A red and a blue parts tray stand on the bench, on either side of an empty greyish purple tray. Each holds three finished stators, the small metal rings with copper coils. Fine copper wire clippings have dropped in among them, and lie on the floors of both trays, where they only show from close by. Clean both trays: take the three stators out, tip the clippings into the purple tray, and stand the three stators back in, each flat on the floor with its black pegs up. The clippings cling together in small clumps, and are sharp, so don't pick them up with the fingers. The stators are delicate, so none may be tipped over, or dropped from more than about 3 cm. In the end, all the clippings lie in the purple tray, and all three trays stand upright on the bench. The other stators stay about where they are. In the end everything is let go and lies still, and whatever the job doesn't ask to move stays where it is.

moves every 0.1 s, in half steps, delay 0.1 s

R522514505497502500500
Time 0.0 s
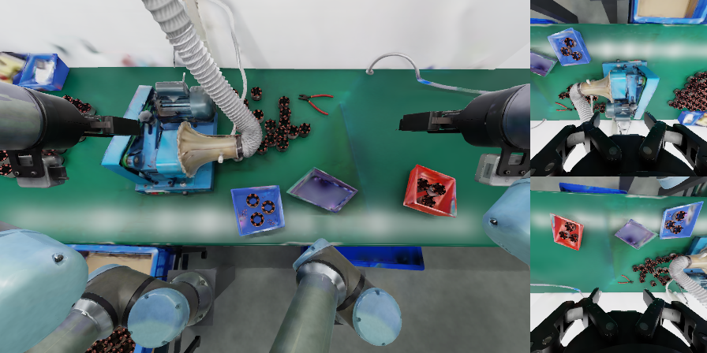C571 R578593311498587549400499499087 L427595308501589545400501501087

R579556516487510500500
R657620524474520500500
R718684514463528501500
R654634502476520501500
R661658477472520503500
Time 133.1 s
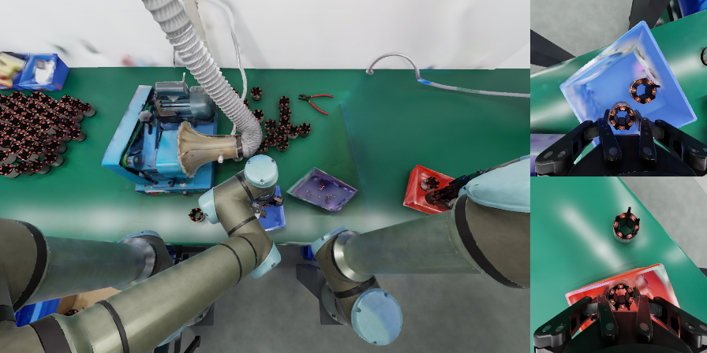C571 R658691295500600500430500428050 L499691292501600500406501534050

R498502499500500500508 L500500500500498500507
R500480500500500500508 L500480500500500500507
R500460500 L500460500
R502438501 L502438501
R502436501 L502436501
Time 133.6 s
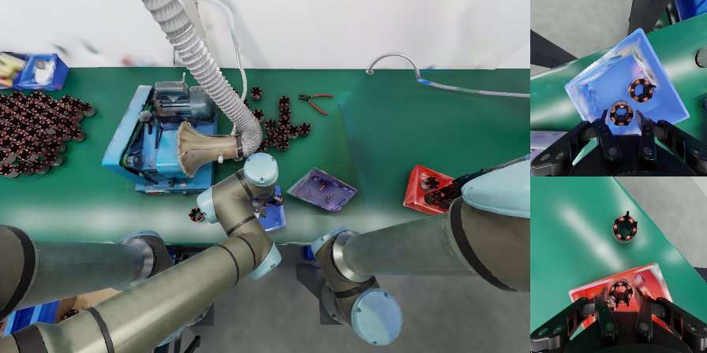C571 R658687295500600500430500428058 L499687292500600500406500534057

R518434484500484500500 L478436495500482500500
R533440465500468500500 L453440491500466500500
R533462465500468500500 L447462489500462500500
R518484481500480500500 L458484492500472500500
R508498493500490500500 L468500492500476500500
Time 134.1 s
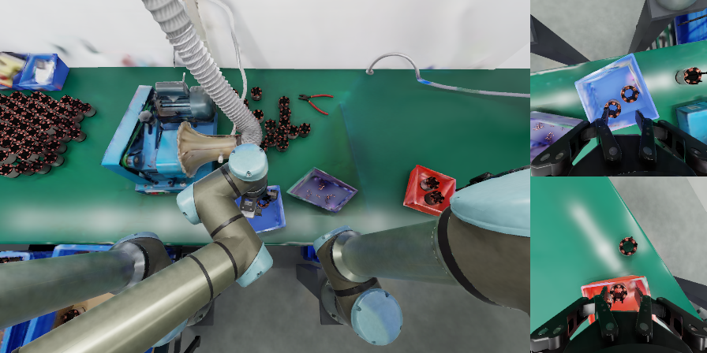C571 R662676290500600500442500419058 L493675290500600500401501517057

R509498492500490500500 L467500494500476500500
R507498495 L478500495500484500500
R505500494500494500500 L477500494500486500500
R505500494500494500500 L475500493500484500500
R509500492500490500500 L465500493500476500500
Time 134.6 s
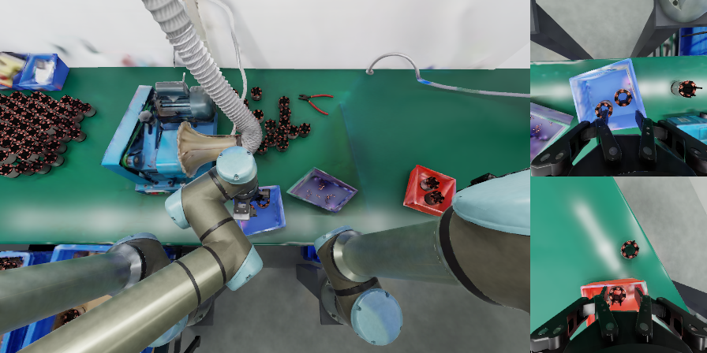C571 R663675289500600500447500415058 L487675289501600500400501502057

R507500491500490500500 L467500494500476500500
R505500494500494500500 L478498495500484500500
R505500494500494500500 L478498495500486500500
R507500495500494500500 L475500496499484502500
R509500492500490500500 L467500494500478500500
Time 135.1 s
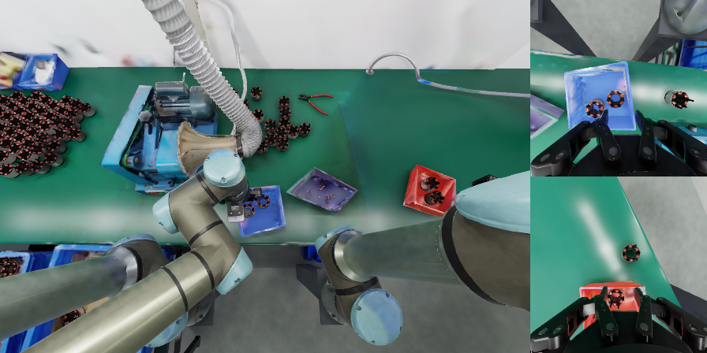C571 R665675287500600500453500412058 L481675288501600500401501488057

R509500492500490500500 L468500492500476500500
R505498494500494500500 L477500494500484500500
R507498495500494500500 L477500494499484502500
R508498493500494500500 L474500495500484500500
R509498492500490500500 L468500492500476500500
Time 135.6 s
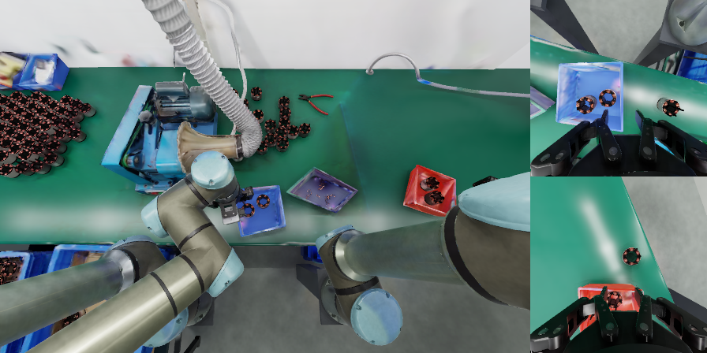C571 R666675286500600500459500409058 L474675286500600500404500472057

R507500491499490502500 L468500492500476500500
R505500494500494500500 L478500495500484500500
R507500495500494500500 L478500495500486500500
R505500494500494500500 L474500495500484500500
R509498492500490500500 L467498494500476500500
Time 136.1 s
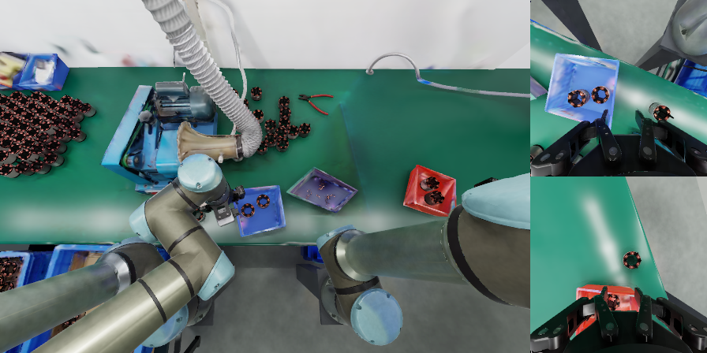C571 R668675285500600500464500407058 L469675285501600500408500460057

R507500491500490500500 L465500493500476500500
R507500495500492500500 L478500495500484500500
R507500495500494500500 L478500493500486500500
R508500493500494500500 L477500494500484500500
R507500491500492500500 L468500492500478500500
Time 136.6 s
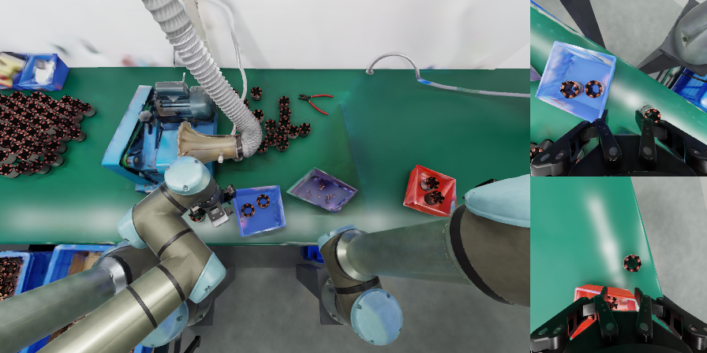C571 R669675283500600500470500405058 L463675284501600500415501447057

R509500492500490500500 L467500494500476500500
R507498495500492500500 L477500494500484500500
R507498495500494500500 L478500495499486502500
R505500494499494502500 L478500495499488502500
R506500492500492500500 L472500493500484500500
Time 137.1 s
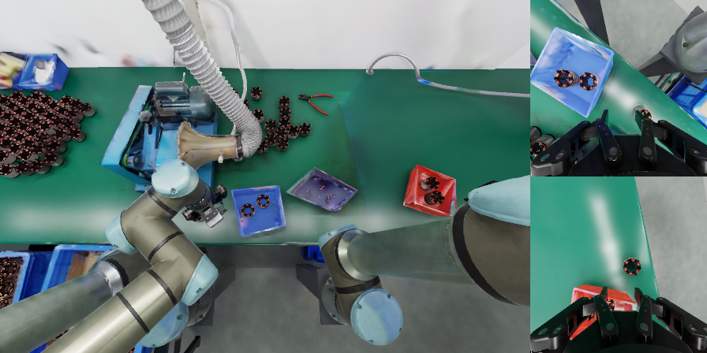C571 R670675282500600500475500403058 L457675283500600500423500436057

R508500493500492500500 L475500493500486500500
R505500494500494500500 L477500494500488500500
R504498495 L482500496500490500500
R520482478500482500500 L465484493500494500500
R538466461500466500500 L446468488
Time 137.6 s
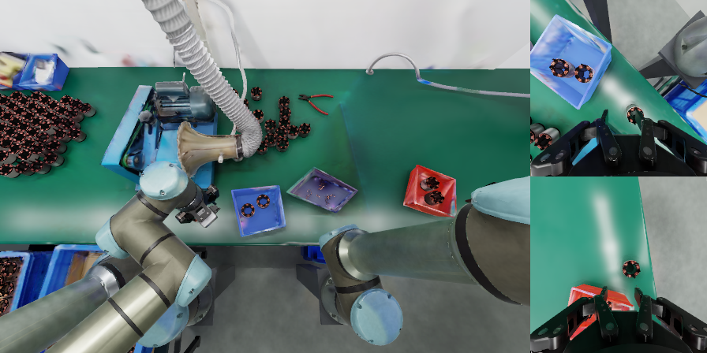C571 R671675280500600500481500402058 L452675281500600500430500429057

R533470465500470500500 L456470491
R514486486500488500500 L482486496
hold
hold
hold
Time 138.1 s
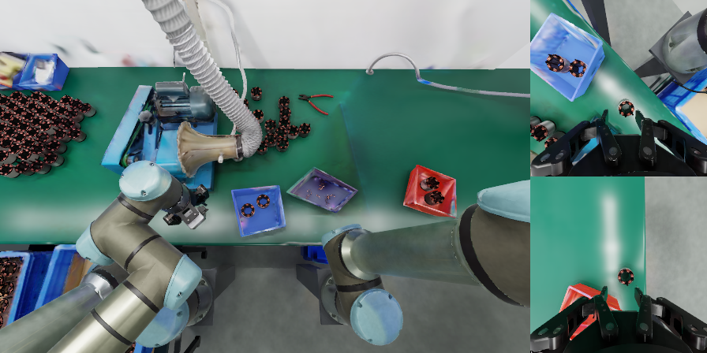C571 R676671276500600500495500400058 L446671280500600500430500429057

hold
R504510495500494500508 L494508501500500500508
R507520491500488500508 L488520499500500500508
R511530486500482500508 L482530496500500500508
R507520491500488500500 L488520496
R507522491500490500500 L490520497
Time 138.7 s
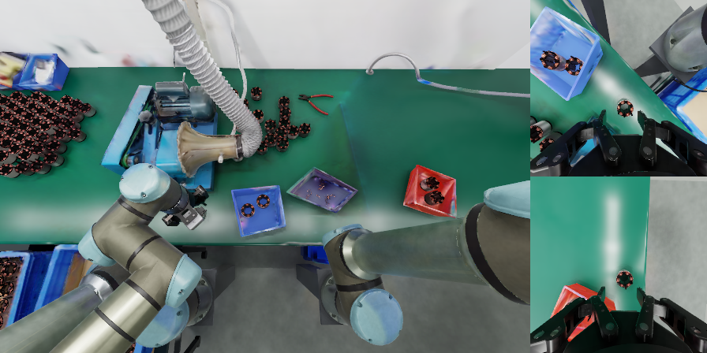C571 R677674274500600500502500400066 L444674280500600500430500428065

R508524493499488502500 L491524498
R510532490499484502500 L487532497
R506520492500488500500 L492522497
R506520492500490500500 L492522497
R504522495500490500500 L494522498
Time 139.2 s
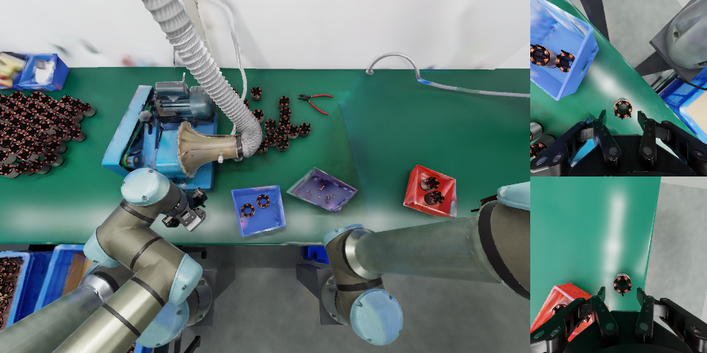C571 R679679272500600500511500401066 L442679279500600500430500428065

R505526497500488500500 L492528497
R505524494500488500500 L494524498
R502524497500492500500 L497522498
R501522498 L498520499
R500520500 L498520499
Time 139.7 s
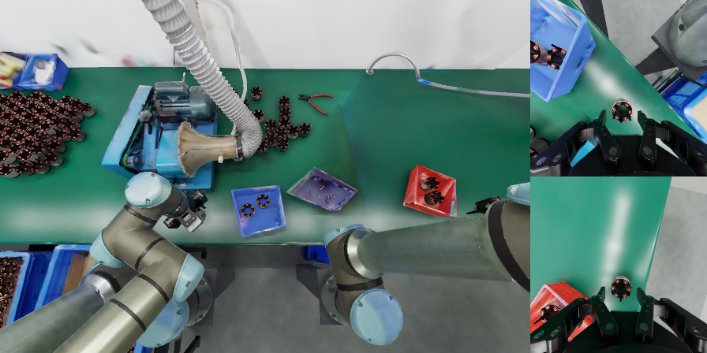C571 R680684271500600500518500402066 L441684279500600500430500428065

R500516500 L498518499
R500516500 L498516499
R498514499 L498514499
R498514499 L498514499
R500512500 L498512499
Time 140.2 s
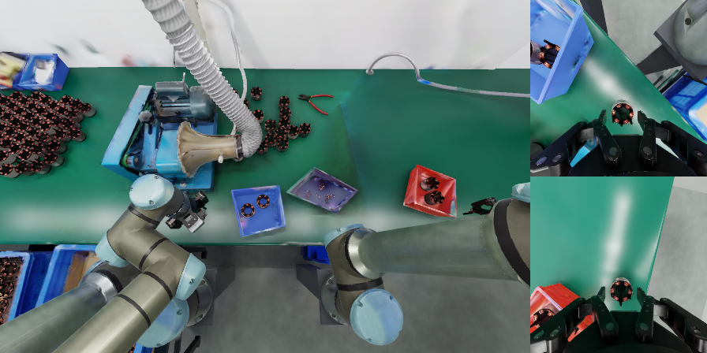C571 R680688271501600500518500402066 L440687279500600500430500428065

R500512500 L500510497
R500510500 L498510499
R500510500 L498510499
R500510500 L498508499
R500508500 L500508497
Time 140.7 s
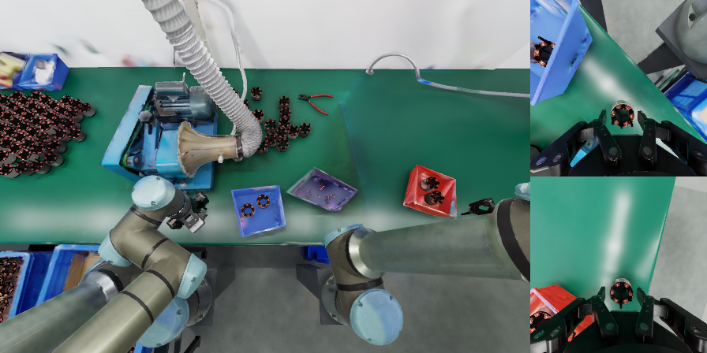C571 R680690271501600500518500402066 L440689279500600500430500428065

R498508499 L501506498
R500508500 L500508500
R500508500 L500506500
R500506500 L498508499
R500506500 L500506497
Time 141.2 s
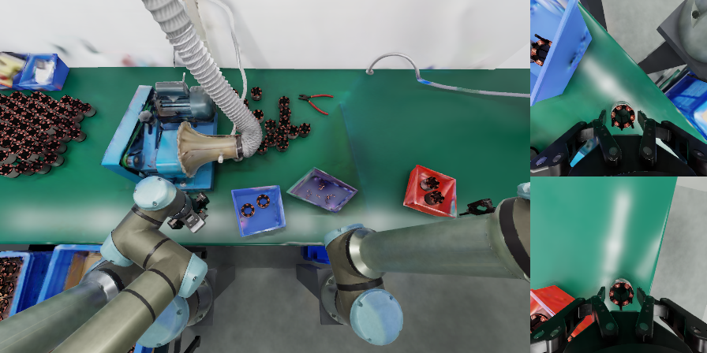C571 R680691271501600500518500402066 L440691279500600500430500428065

R500508500 L500508497
R500508500 L498506499
R498508499 L498508499
R498508499 L498506499
R498506499 L501506498
